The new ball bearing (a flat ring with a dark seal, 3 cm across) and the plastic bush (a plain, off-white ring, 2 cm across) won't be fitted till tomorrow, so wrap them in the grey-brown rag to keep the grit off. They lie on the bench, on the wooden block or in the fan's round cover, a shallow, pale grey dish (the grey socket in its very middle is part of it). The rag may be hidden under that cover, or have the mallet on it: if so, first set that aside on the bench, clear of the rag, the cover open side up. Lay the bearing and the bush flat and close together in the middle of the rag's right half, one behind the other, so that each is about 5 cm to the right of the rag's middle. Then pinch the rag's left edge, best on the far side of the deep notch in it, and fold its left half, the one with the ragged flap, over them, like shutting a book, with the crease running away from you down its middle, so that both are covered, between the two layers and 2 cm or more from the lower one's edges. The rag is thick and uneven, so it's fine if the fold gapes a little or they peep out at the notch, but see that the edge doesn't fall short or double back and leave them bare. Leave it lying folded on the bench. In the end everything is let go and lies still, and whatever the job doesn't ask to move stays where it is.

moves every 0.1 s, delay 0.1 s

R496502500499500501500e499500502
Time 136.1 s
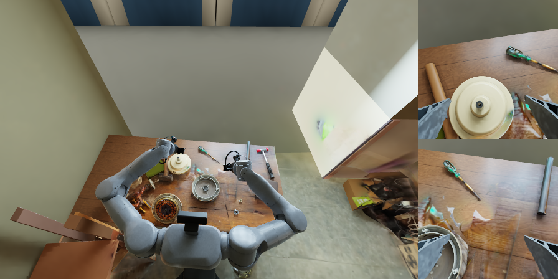C552 R539741387491582556599503511082e598715301 L449742418514583554597499477083e386700328

R486509499497500502500e496501507
R471518496494499505500e491502514
R458525493492498506500e487503521
R449531490490498506500e483501527
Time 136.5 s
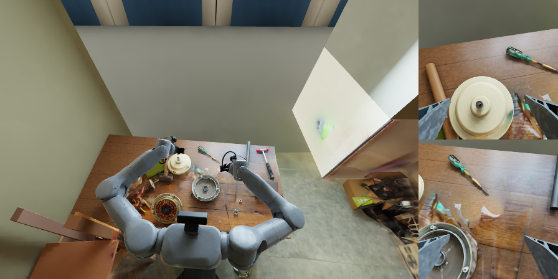C552 R532747386487585551599509510082e596715305 L449742418514583554597499477083e386700328

R444535486489498504500e478498531
R444536483489498502500e475495534
R447537480489499499500e472492534
R456538479491500496500e470489533
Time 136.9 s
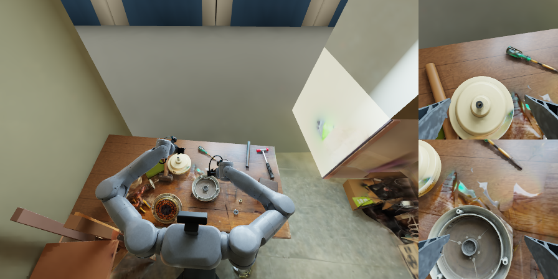C552 R510762381482591537598516508082e588715317 L449742418514583554597499477083e386700328

R465537480493500494500e471486530
R476534482494500492500e472484526
R486529487497501491500e474484522
R493524492499501491500e478485517
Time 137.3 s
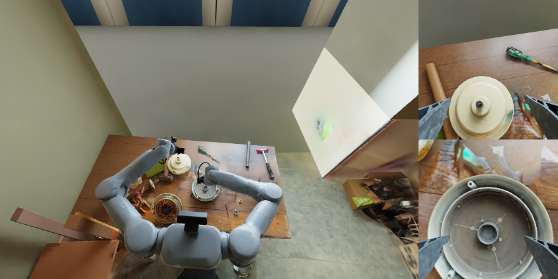C552 R498777374491596527600508505082e578710328 L449742418514583554597499477083e386700328

R498518495500501493500e483487513
R500509498501501496500e490491507
R500503499e496496503
hold
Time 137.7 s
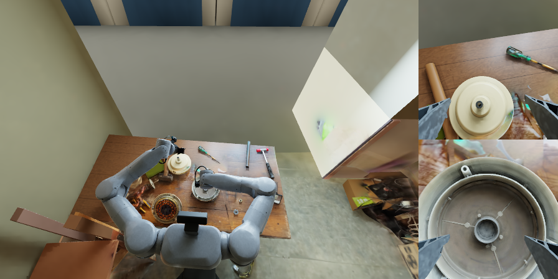C552 R497784372499596526600500503082e572706333 L449742418514583554597499477083e386700328

hold
hold
hold
R499507500500500500482
R499514501500500500482
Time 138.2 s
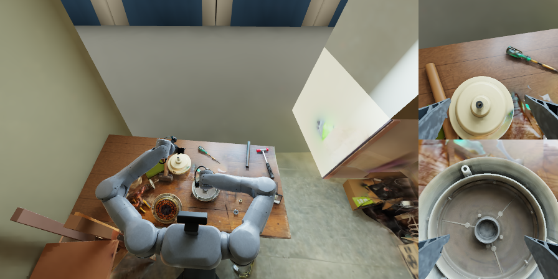C552 R497784372499596527600500503078e571706333 L449742418514583554597499477083e386700328

R500520500499500500483
R500522499499500500491e494502503
R500520499e494500503
R501515501
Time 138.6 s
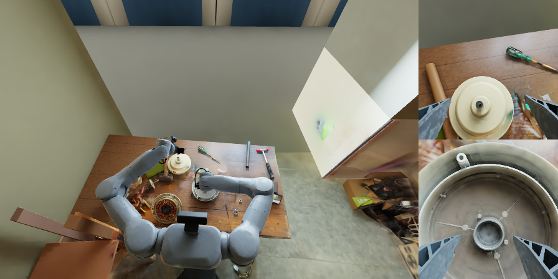C552 R497791372499597526600501503057e570707334 L449742418514583554597499477083e386700328

R500507501500500499460
R500504499500500500460
R500501499500500500460
R500501499500500500462
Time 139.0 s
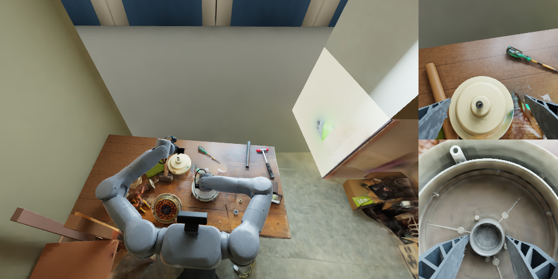C552 R497794372499596526600500503039e569708334 L449742418514583554597499477083e386700328

R501501499500500500462
R501501499500500500462
R500492499
R500483499
R499477502
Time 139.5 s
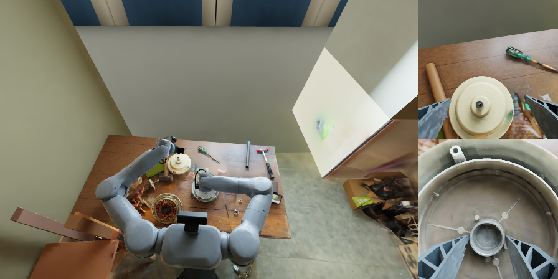C552 R497793371499597525600500503039e569707334 L449742418514583554597499477083e386700328

R499476505
R500485504
R500493504e500491501
R500497502e499492501
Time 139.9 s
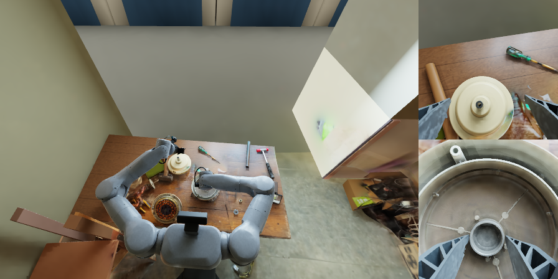C552 R497787371499597526600500503039e570704334 L449742418514583554597499477083e386700328

R499497503
R498497502
R499497502
R499498502
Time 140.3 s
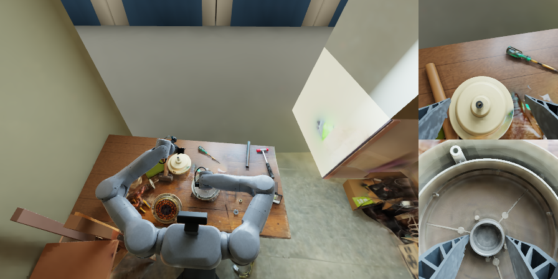C552 R497787371499597526600500503039e570702334 L449742418514583554597499477083e386700328

hold
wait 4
R505501506e503498499
R519502521502500500490e510494495
R540504540504500500490e520488489
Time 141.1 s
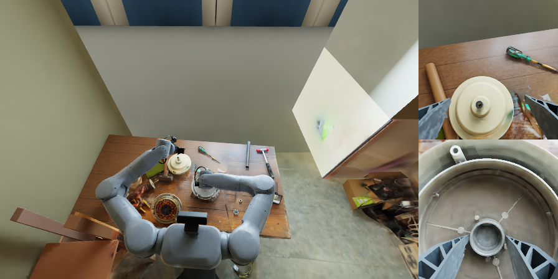C552 R498786374498596527600501504039e571701334 L449742418514583554597499477083e386700328

R562504551505500499490e528484484
R581502552503501498490e532482479
R592501543e533483475
R596499530499503498490e531485473
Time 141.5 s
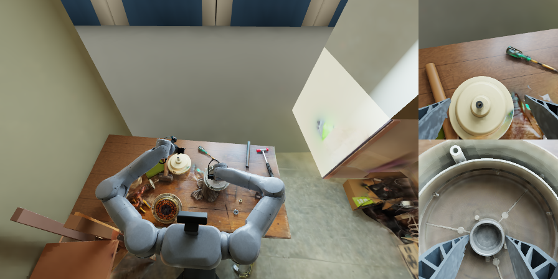C552 R522788391497595531600500508039e580696327 L449742418514583554597499477083e386700328

R590499515497504499490e527488474
R572498506496505500490e521491478
R547499501497504500490e513495486
R520499500e505498494
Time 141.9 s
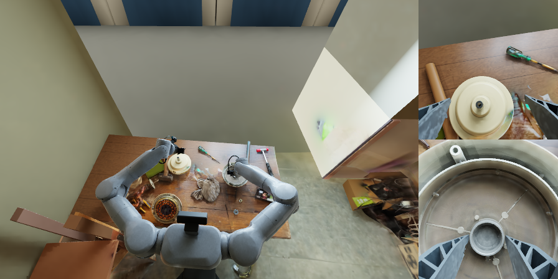C552 R553788395499596526600500504039e590691318 L449742418514583554597499477083e386700328

R506500499
hold
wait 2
R501510500
R501520500
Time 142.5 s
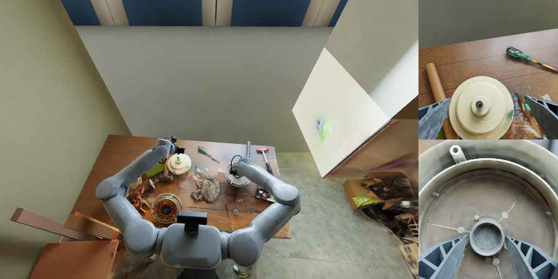C552 R556788395499596526600500503039e590691317 L449742418514583554597499477083e386700328

R501523498
R500520498
R499515499
R500512499
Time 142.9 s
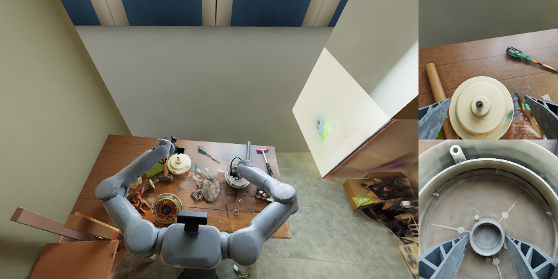C552 R556795395499596526600500503039e589694318 L449742418514583554597499477083e386700328

R500507499500500500514
R500503500500500499514
R500501499500500500512
hold
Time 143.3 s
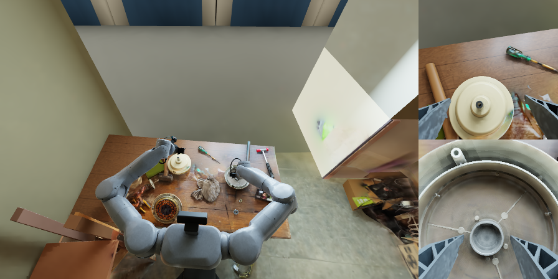C552 R556797395499596526600500503052e589695319 L449742418514583554597499477083e386700328

hold
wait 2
R500488499
R500475500
R500467503
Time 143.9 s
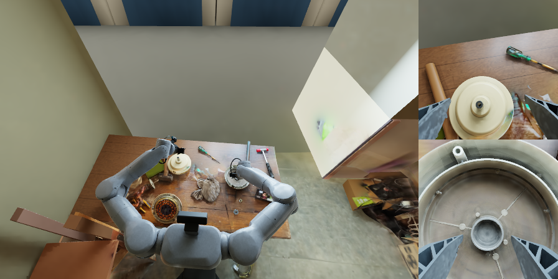C552 R556795394499597526600500503053e589694318 L449742418514583554597499477083e386700328

R500468502
R500481501
R500493501
hold
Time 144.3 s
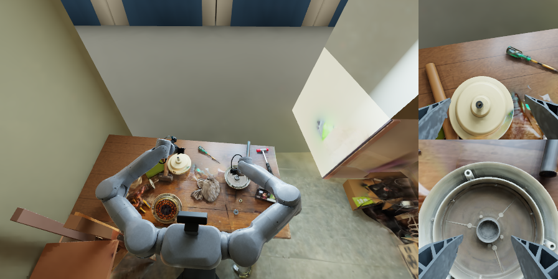C552 R556785395499596527600500503053e591690316 L449742418514583554597499477083e386700328

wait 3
R503501496e502500498
R509503484500502498500e509500489
R516506468500504497500e518502476
R517508452499505499500e524504464
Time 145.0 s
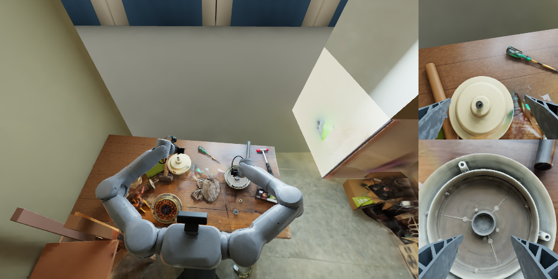C552 R559786390501596526600498501053e594690312 L449742418514583554597499477083e386700328

R515507442499507500500e527506456
R509504438500508500500e525508451
R500501438500507502500e521510450
R493499445500506503500e516510454
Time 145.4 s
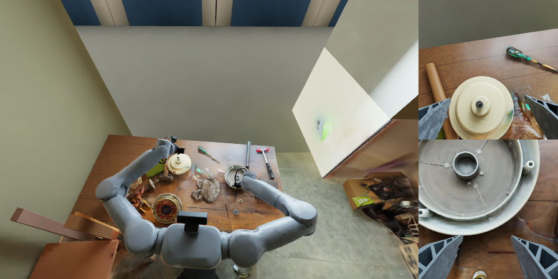C552 R562788367505597525600497492053e602693296 L449742418514583554597499477083e386700328

R491497458501505503500e510509463
R493497474501503502500e506506476
R497498490e502503489
hold
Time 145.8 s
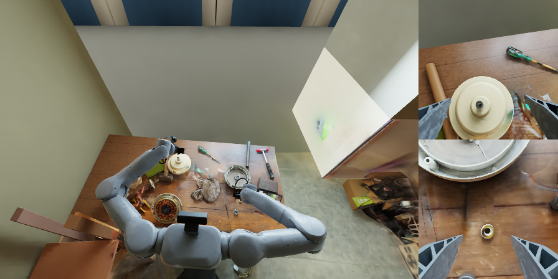C552 R559788352504597526599500486053e606696283 L449742418514583554597499477083e386700328

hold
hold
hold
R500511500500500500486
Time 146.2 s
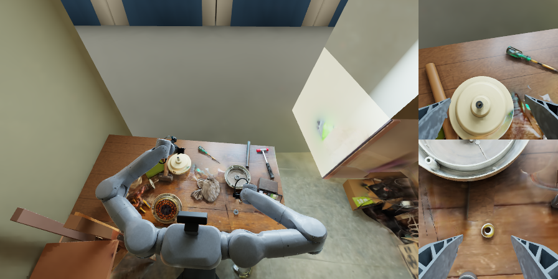C552 R559787352504597526599500486053e606696283 L449742418514583554597499477083e386700328

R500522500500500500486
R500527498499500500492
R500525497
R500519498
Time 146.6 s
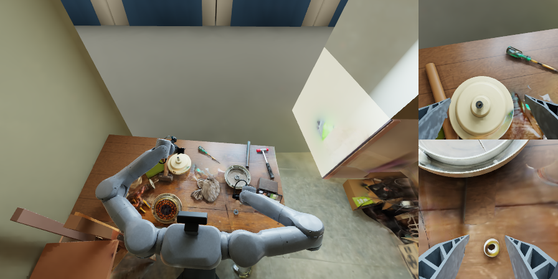C552 R559795353504596527599500485039e605696286 L449742418514583554597499477083e386700328

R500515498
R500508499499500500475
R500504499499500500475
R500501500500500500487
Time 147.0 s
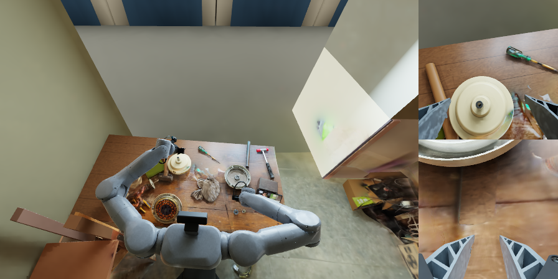C552 R559799352504596526599500485021e604697289 L449742418514583554597499477083e386700328

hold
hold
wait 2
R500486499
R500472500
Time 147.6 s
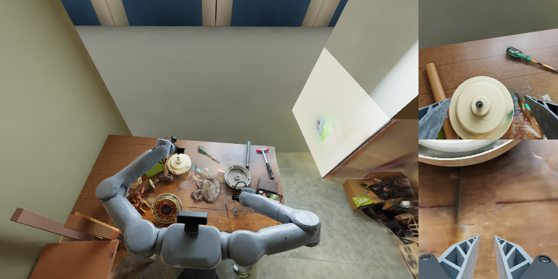C552 R559799352504597525599500485014e605696288 L449742418514583554597499477083e386700328

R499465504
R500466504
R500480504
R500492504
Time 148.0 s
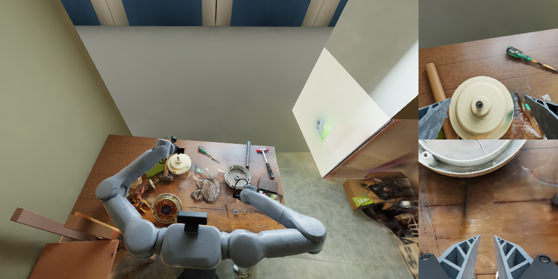C552 R559788352504597525599500486014e606696283 L449742418514583554597499477083e386700328

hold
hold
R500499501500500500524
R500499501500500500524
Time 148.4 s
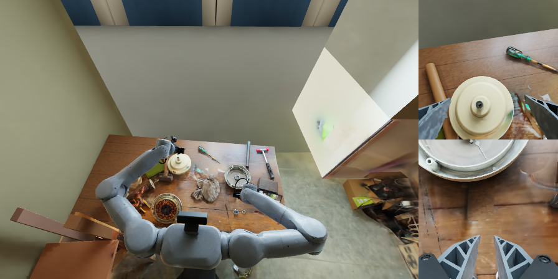C552 R559787352504597526599500485020e606696282 L449742418514583554597499477083e386700328

R500499501500500500513
hold
hold
hold
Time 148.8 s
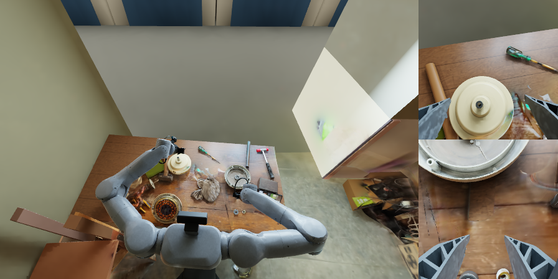C552 R559787352504597526599500485038e606696281 L449742418514583554597499477083e386700328

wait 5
R506505480495500500500e502505487
R514513444485500501500e504513462
R513514435483501503500e503514455
R507509463491502502500e501508473
R501502490
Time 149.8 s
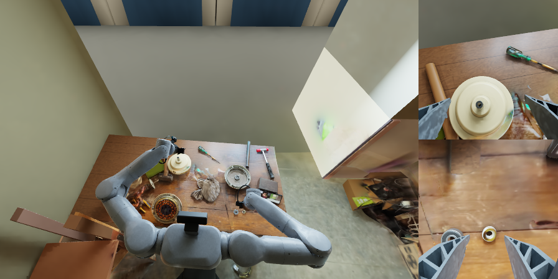C552 R562790335502600510599500486038e606699271 L449742418514583554597499477083e386700328

hold
hold
hold
hold
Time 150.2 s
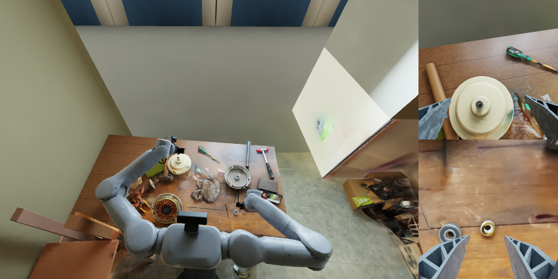C552 R562790334502600509599500486038e606700270 L449742418514583554597499477083e386700328

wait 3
R500510499
R500519499
R501521497
R501517498
R500513499
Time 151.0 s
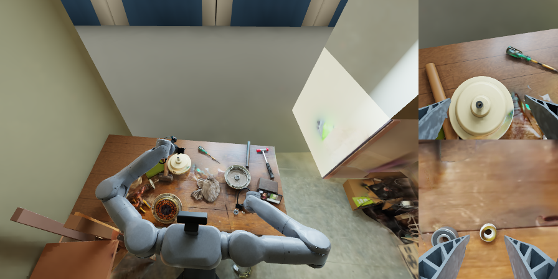C552 R562796333501600509599500485038e606699272 L449742418514583554597499477083e386700328

R500511499
R500507499500499500476
R501503499500499500476
R501501500500500500487
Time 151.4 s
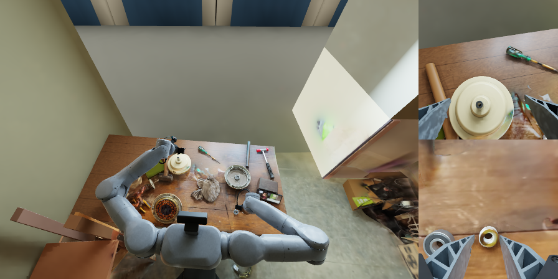C552 R562800333501600509599500486023e606699275 L449742418514583554597499477083e386700328

R501501500499500500495
R501500500499500500495
R500500500500500500495
R500492500500500500505
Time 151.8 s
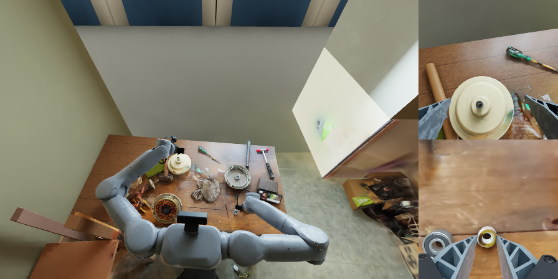C552 R562800333501600509599500486019e606699274 L449742418514583554597499477083e386700328

R500483500
R499478503
R500479503
R500487502
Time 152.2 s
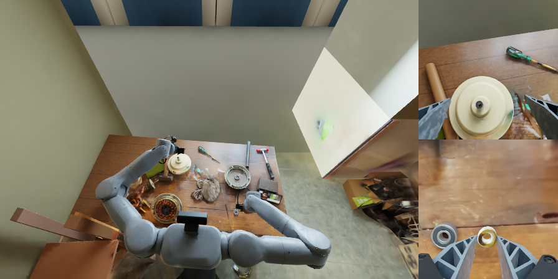C552 R562794333501600508599500486019e606700271 L449742418514583554597499477083e386700328

R499495502
R499499501
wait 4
R501499504500500499500e500499504
R505498511500500497500e500496513
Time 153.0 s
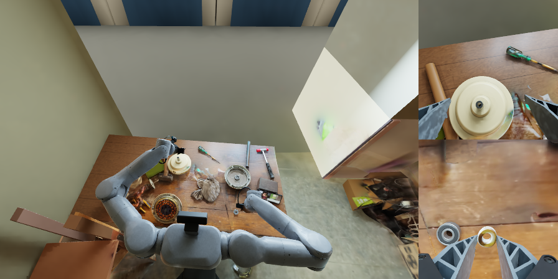C552 R562792333501600509599500486019e606700271 L449742418514583554597499477083e386700328

R510497523501500494500e499494525
R510497534501499492500e496492537
R504496543502498491500e492492548
R493495551502498492500e487495556
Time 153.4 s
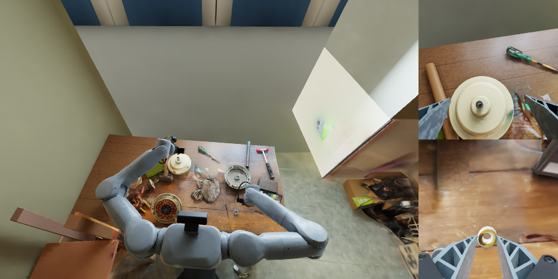C552 R566790344510599510599492485019e605698282 L449742418514583554597499477083e386700328

R478494555502498494500e480499561
R462495556503498497500e473504563
R445497551502498500500e466509561
R432498544501498503500e460514558
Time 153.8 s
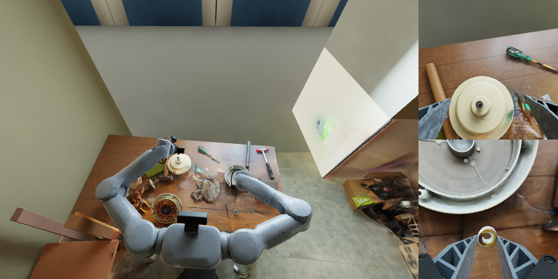C552 R557787366516598514598486485019e598698305 L449742418514583554597499477083e386700328

R422499534499498505500e457518551
R420501522498499507500e456520543
R422501512497499508500e458520534
R434501504496499507500e463518525
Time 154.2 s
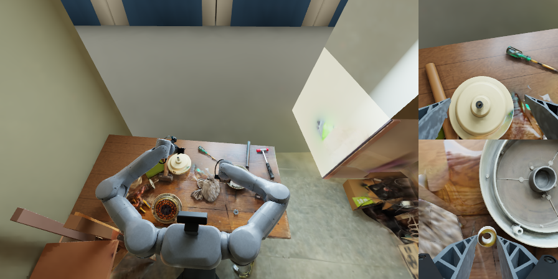C552 R528786381508599513599493485019e583704324 L449742418514583554597499477083e386700328

R448501500496500506500e471514518
R468502498497500504500e482509510
R487501499e492504504
R498501499
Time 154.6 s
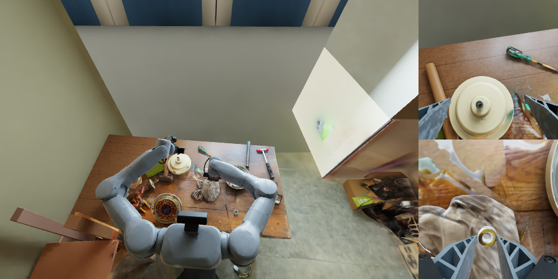C552 R510786382501600509599500486019e573708332 L449742418514583554597499477083e386700328

hold
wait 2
R500511500
R499520501
R500522499
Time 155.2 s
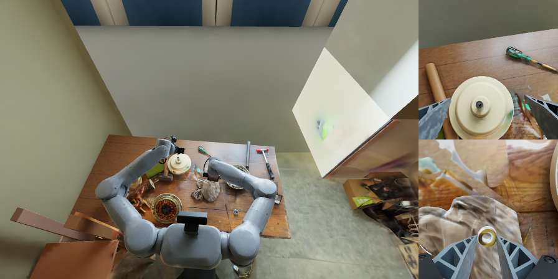C552 R510788382501600509599501485019e573709332 L449742418514583554597499477083e386700328

R500519499
R500515500e496499502
R500512499e496497503
R501504501500500499514
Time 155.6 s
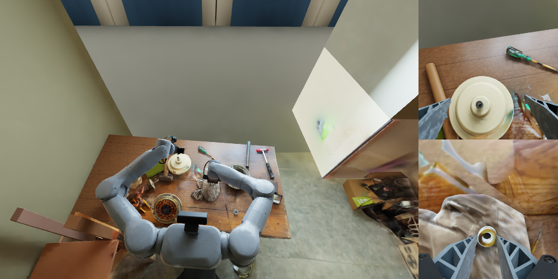C552 R510795382501600509599501485019e571711332 L449742418514583554597499477083e386700328

R501501501500500499514
R500500501500500500509
hold
hold
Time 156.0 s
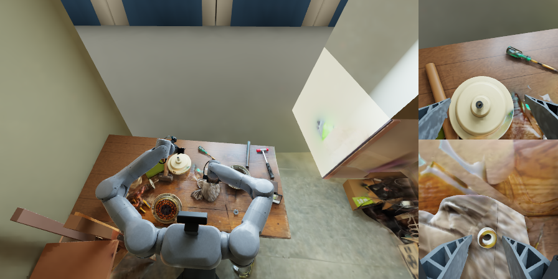C552 R510796382501600509599500485033e571711333 L449742418514583554597499477083e386700328

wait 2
R500490500
R500481500
R500476501501500500516
R501477501501500500516
R501487501501500500508
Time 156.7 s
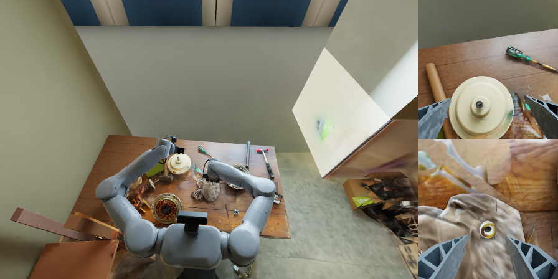C552 R510789382501600508599500485044e572708333 L449742418514583554597499477083e386700328

R501495502
hold
hold
R504500499e503500498
R514502496501499499500e511499494
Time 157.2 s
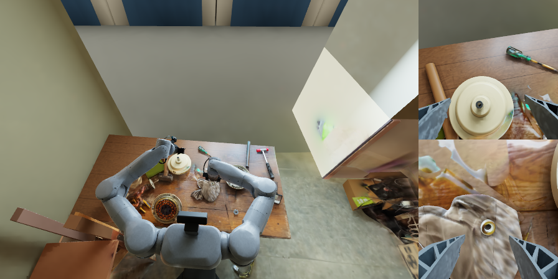C552 R510787382501600509599500485048e573707332 L449742418514583554597499477083e386700328

R528505491501498498500e521498487
R540508484501497498500e531498479
R549508477501496498500e538497471
R553509468500496497500e541496463
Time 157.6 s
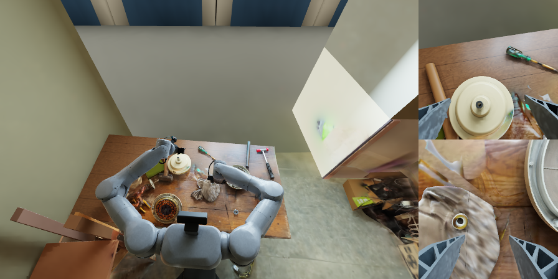C552 R521789377503599511599498490048e581706325 L449742418514583554597499477083e386700328

R553508460500497498500e541495457
R548507452499496499500e540494451
R543504447498496500500e536493447
R534501446498497501500e531493445
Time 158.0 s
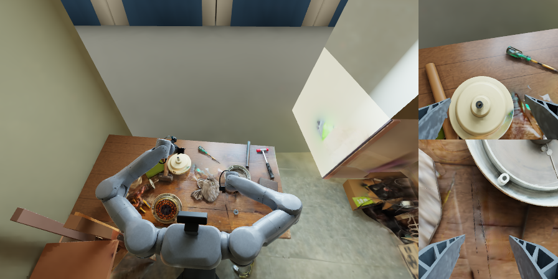C552 R540792360504599511600496498048e596704308 L449742418514583554597499477083e386700328

R526499448498498502500e524493446
R517498452498498502500e518494450
R511497459499499502500e513494457
R506497468499499502500e508495466
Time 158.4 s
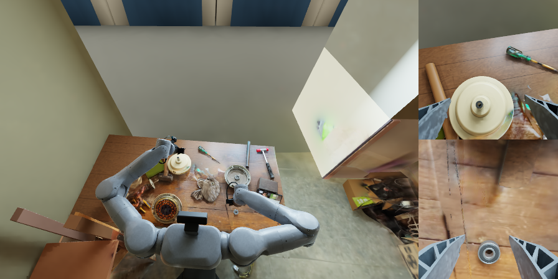C552 R548791340502600509600498502048e604702288 L449742418514583554597499477083e386700328

R504498480e504497478
R501499492e502498490
R500500498
hold
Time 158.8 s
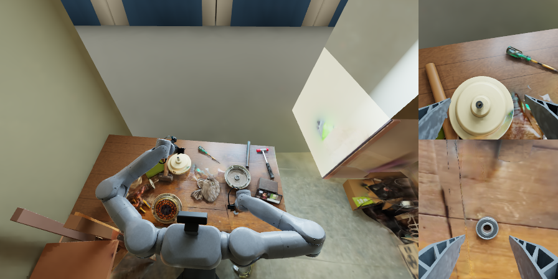C552 R549790333500600509600500503048e606701281 L449742418514583554597499477083e386700328

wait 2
R500509499
R499519499
R499521497
R499517497
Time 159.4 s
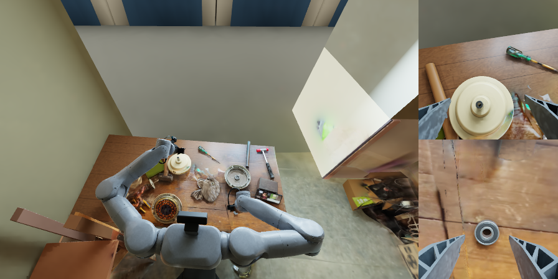C552 R549795333500600510600500503048e606701282 L449742418514583554597499477083e386700328

R500513498
R500511499
R500507499500500501474
R499503499500500501474
